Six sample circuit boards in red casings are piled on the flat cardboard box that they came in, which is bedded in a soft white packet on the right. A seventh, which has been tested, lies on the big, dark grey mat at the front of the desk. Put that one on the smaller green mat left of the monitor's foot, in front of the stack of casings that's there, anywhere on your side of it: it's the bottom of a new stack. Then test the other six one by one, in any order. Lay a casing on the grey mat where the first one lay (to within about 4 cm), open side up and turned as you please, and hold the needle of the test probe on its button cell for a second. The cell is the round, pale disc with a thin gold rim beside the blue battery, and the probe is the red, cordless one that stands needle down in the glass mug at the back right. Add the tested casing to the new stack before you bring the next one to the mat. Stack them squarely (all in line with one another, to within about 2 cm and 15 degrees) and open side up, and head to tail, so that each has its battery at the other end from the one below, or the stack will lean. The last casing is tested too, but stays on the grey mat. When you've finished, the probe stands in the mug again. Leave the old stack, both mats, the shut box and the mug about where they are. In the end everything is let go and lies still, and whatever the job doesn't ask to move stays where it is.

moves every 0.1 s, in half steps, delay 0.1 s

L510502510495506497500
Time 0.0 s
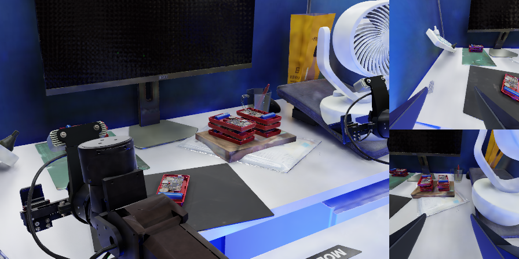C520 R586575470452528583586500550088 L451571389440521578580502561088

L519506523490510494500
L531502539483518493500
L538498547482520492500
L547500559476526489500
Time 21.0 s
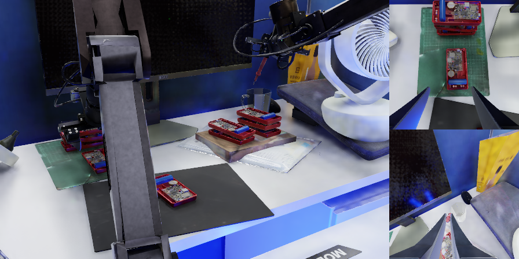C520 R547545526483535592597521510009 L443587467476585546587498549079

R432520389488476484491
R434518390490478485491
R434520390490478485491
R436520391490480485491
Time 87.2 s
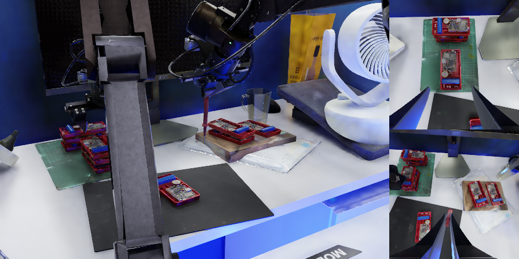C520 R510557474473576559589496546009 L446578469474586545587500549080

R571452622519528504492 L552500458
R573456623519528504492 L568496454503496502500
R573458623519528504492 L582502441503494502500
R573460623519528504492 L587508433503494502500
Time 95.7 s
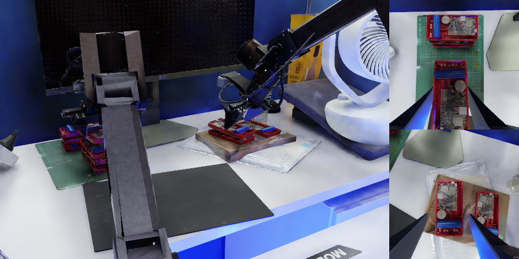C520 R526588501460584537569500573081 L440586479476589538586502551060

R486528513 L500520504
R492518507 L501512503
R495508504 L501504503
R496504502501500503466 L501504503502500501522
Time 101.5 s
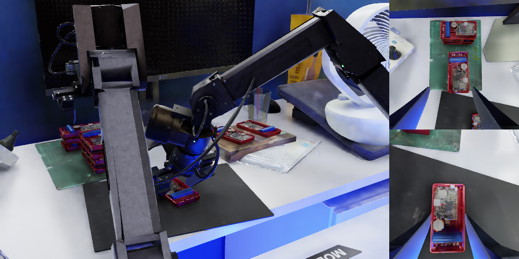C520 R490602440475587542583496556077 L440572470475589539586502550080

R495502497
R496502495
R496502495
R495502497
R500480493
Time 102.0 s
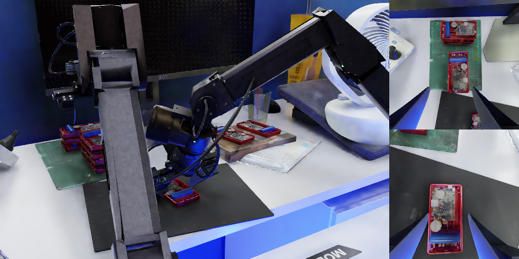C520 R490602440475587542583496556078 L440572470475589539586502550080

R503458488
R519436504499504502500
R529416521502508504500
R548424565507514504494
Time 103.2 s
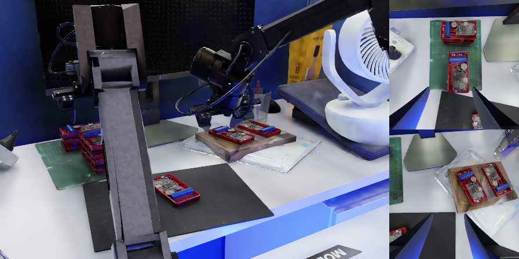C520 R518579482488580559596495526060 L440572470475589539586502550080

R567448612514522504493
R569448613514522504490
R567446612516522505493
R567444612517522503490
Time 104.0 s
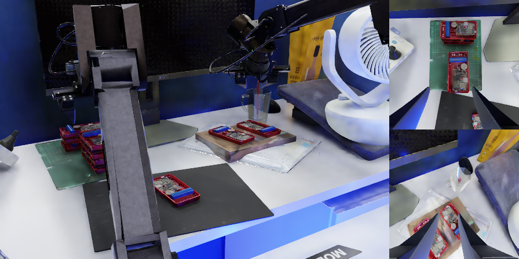C520 R544565525505570572600498495035 L440572470475589539586502550080

R534492573509510501500
R515508550504504500500
R504512537
R499510525
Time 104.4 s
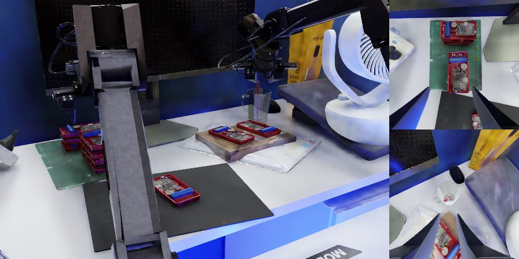C520 R550568537509568573599498489033 L440572470475589539586502550080

R498506520
R496498511
R495492504
R495488501
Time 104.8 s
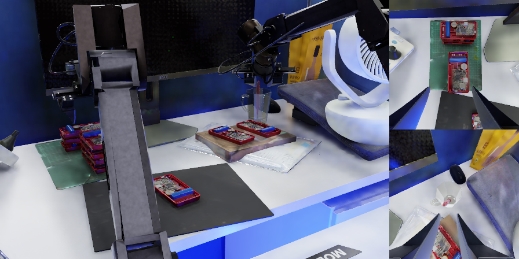C520 R549570539509568573599498490033 L440572470475589539586502550080

R496488502
R496488502
R495488501
R496488500
R497488501
R497488501
R497488501
R497488501
R497488501
R497488501
R497490501
R497490501
R497490501
R498490499
R500492500
R500492500
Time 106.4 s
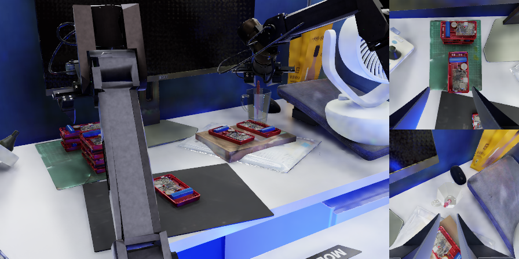C520 R549570539508568573600498490033 L440571470475589539586502550080

R498492499
R498492499
R500492500
R500492500
R498492499
R498492499
R500492500
R500492500
R496504514501500498500
R493516528503500495500
R494528534501500494500
R500532532500502493500
R503520527
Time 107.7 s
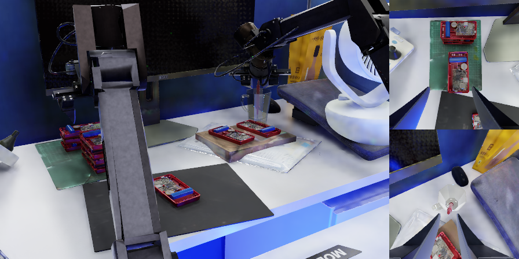C520 R547573544509567574600497491033 L440571470475589539586502550080

R504516521
R505510512
R503502506
R501500503503500499467
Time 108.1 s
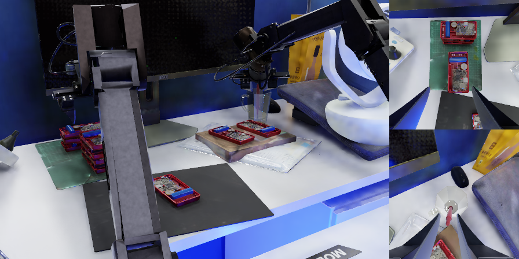C520 R548575547510567574599496491033 L440571470475589539586502550080

R501500503502500501467
R502502501500500500481
R500500500500500500491
R500500500500500500492
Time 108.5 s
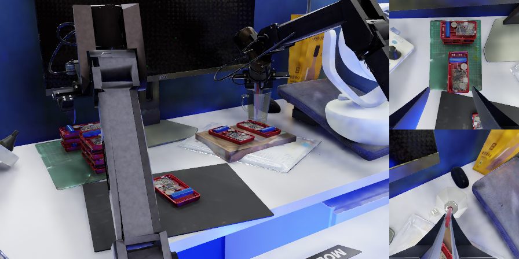C520 R548576547510567574599496491009 L440571470475589539586502550080

R500500500500500500491
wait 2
R501476498
R500454496
R502420492
R504396489
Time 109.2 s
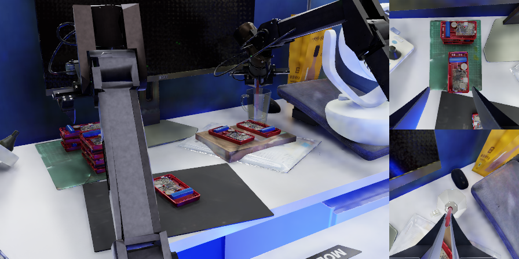C520 R548569547510567574599496491009 L440571470475589539586502550080

R505384487
R506384485
R489424447496494495492
R470470411489486491492
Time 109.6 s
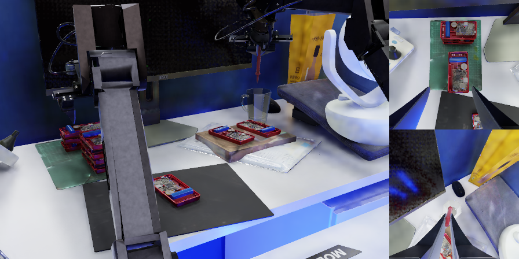C520 R548546545508565576600498491009 L440571470475589539586502550080

R443500382488478493492
R437504376491476499492
R436512378495476501492
R437516381495476501492
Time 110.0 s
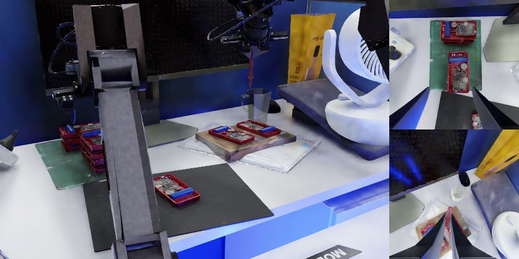C520 R536548521499571571599493508009 L440571470475589539586502550080

R434516381495476501492
R436514382494478503492
R437516381494478503492
R436518378493478500492
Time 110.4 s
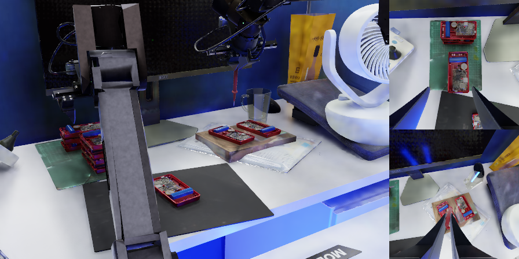C520 R524551498487574567597494525009 L440571470475589539586502550080

R436520378493476500492
R441522378492476498492
R443522379492478498492
R443522379492478498492
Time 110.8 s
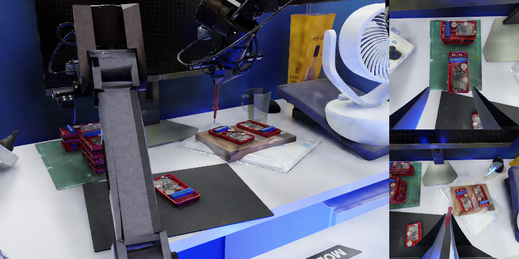C520 R511554474476576560591495542009 L440571470475589539586502550080

R441526378492478498492
R440526380490478497492
R440526380490478497492
R442528381492478498492
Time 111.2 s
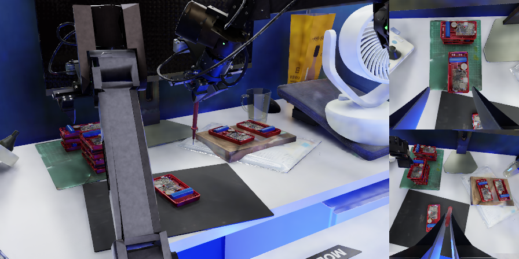C520 R498558450468579552583497556009 L440571470475589539586502550080

R452526399493480496492
R461522415495484497492
R477526448497490498492
R488530472
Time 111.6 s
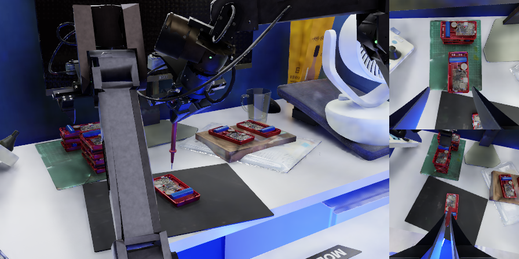C520 R490562433463581544575499566009 L440571470475589539586502550080

R494530487
R497530494
R499520497
R500510500
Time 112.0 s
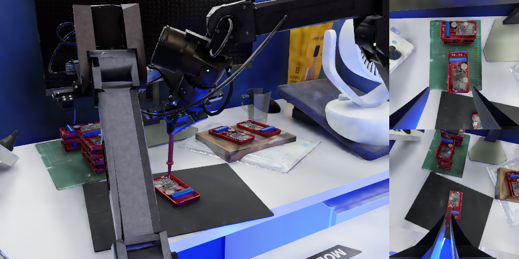C520 R489567432463582544575499566009 L440571470475589539586502550080

R500504500
R502504501
R502504501
R502504501
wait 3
R501512498
R502522497
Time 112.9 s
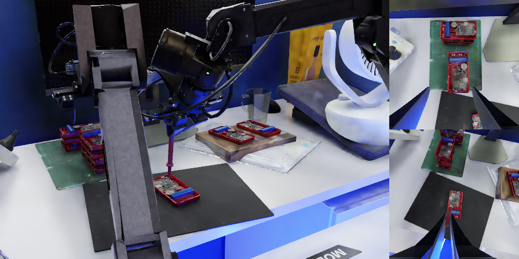C520 R489568432463582544575499566009 L440571470475589539586502550080

R502526497
R500524496
R499518497
R498522496
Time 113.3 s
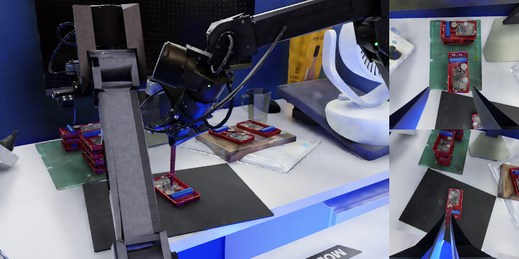C520 R490572431463581545575497566009 L440571470475589539586502550080

R498520496
R496518495494498499492
R495518497494498499492
R496518495494498499492
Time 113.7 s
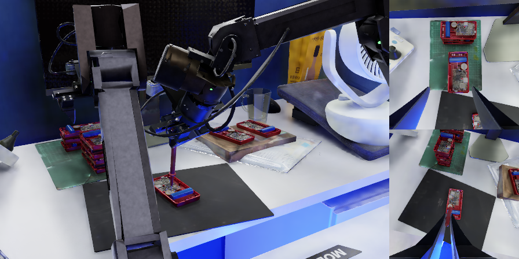C520 R490572431462580546575497566009 L440571470475589539586502550080

R496516495494498499492
R496518495494498499492
R496518495494498499492
R496516495494498499492
R496516495494498499492
R496518495494498499492
R496518495494498499492
R496518495494498499492
R496518495494498499492
R496518495494498499492
R496518495494498499492
R496518495494498499492
R496518495494498499492
R496518495494498499492
R496518495494498499492
R496518495494498499492
R496518495494498499492
R496494495494500499492
R497472498494500499492
R511456520496504500492
R529446546502508501492
R548454581504516500492
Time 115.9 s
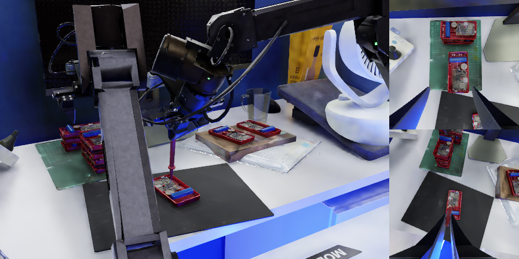C520 R491567434464581546577498564009 L440571470475589539586502550080

R562458609508522502492
R569468625512524503492
R565468623513524505492
R560464620513524505492
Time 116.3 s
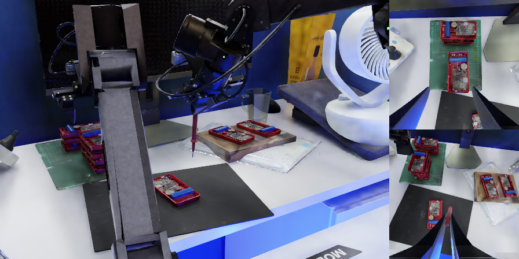C520 R504561457471578556586496550009 L440571470475589539586502550080

R561464618511522504492
R565466620511522504492 L519504488
R565466620511524504492 L536508474502500501500
R562464621513524505492 L560508460506498501500
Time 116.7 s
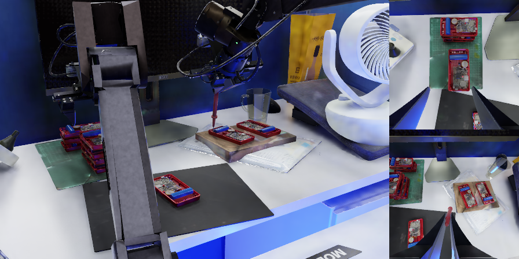C520 R516556480479574564594496535009 L442573466476590537586502550080

R563466619514522504492 L580506454511496504500
R563464619513522505492 L594510445513494505500
R563464619513522505492 L598514441513492505500
R562464621513522505492 L599520440513492505500
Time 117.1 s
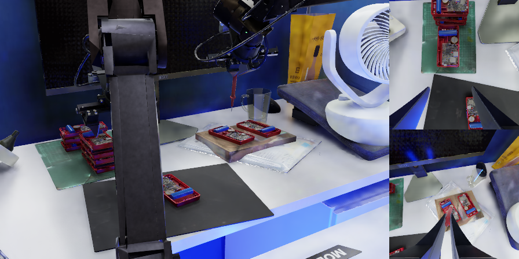C520 R529551503489568572598497519009 L461576454473587541586502551080

R559468622512522503492 L599526437513492505500
R559472617511522502492 L596528438513490505505
R560472616510522503492 L593530438511490504505
R551480601510520503492 L577528450510490503500
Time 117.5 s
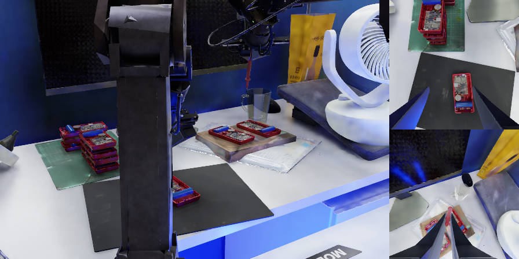C520 R541546526499563578600498503009 L482582440470584546585502552084

R542488587508516502492 L562526457509490505500
R528498564506512501492 L544520468509492505500
R520500549506508501492 L533514475507494504500
R512502535506506501492 L522510485505494503500
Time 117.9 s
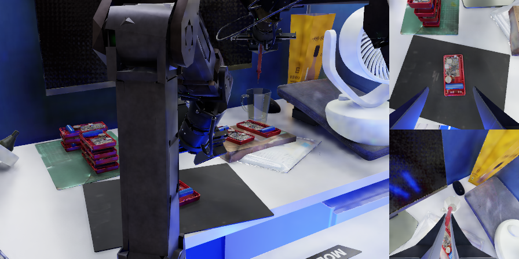C520 R548546540507561579600499493009 L493586433468582548584501554085

R509502528504504500492 L516508488503494502500
R504498516 L506506494
R500496507
R500492504 L496500500
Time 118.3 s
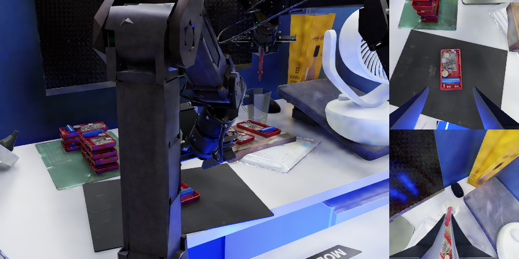C520 R549548543508560580600499491009 L495587431468581548583500555085

R500492504 L496500500
R499492502 L496500500
R498492503 L496502500
R498492503 L496502500
R501492503
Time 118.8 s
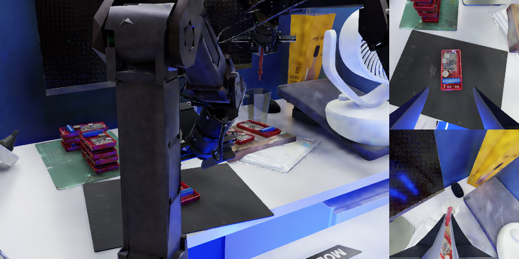C520 R549547543508560580600499491009 L495587431467581548583501556085

R501494503
R499494502
R499494502
R499494502
R501494503
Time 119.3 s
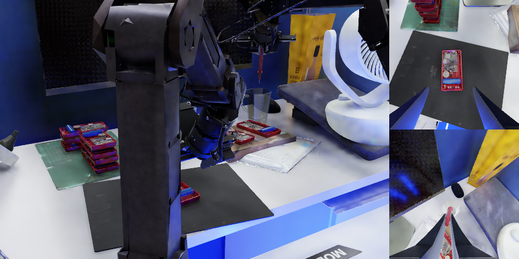C520 R549547543508560580600499491009 L495587431466581549583501556085

R501494503
R499496502
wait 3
R501520505497500501492
R502542508495500501492
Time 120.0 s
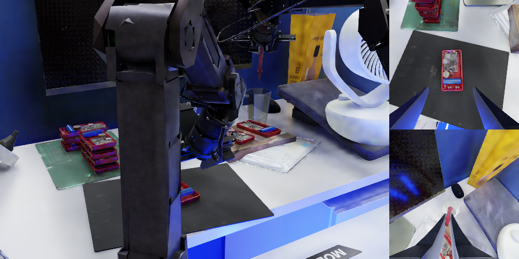C520 R549547543508559580600499491009 L494587431466581548583501556085

R502576513490500501492 L494518510
R500594516486498504492 L486536520
R498592515486498504492 L480550530502500501495
R498582515488500505492 L482556536503502499495
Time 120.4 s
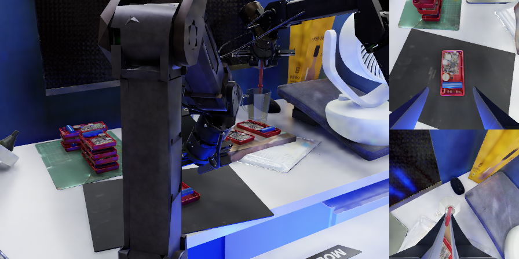C520 R550563546508565576600498491009 L492593434464580548581502558083

R497560510493500505492 L486548533
R495548504495500504492 L488538528
R496534500 L493524524
R496530500 L496520519
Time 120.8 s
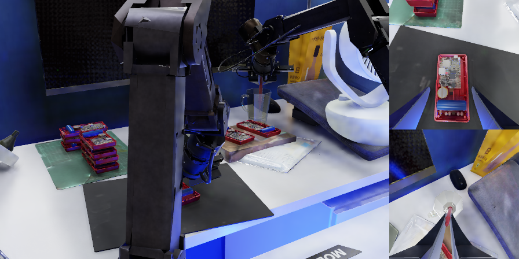C520 R550572547508567574600498490009 L488601439464580548581501558080

R497520498 L501510510
R497510498 L503502506
R497504498499498502524 L504502505501504498467
R498504499499498502524 L503502502501504498467
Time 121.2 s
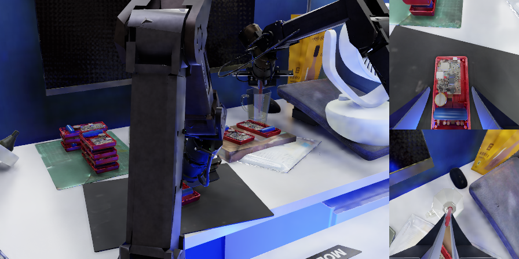C520 R550574547508567574600499490014 L488602440465580549582501558067

R497504498497498501517 L502502501498502499481
R497504498 L503502499498502499488
R498504496 L503502499498502499488
R498506496 L503502499498502499488
